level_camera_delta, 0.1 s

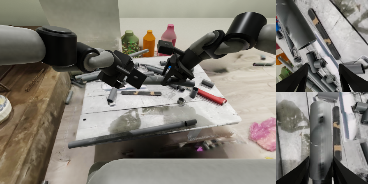R 94 320 367, -61 79 0, 2 1 100, 32. L -39 312 363, 36 85 40, -53 53 -66, 47. Base. Camera 440, 0 72 69, 100 0 0

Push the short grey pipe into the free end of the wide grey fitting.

R500500500500500500468 L494505505496513506501 B500500500
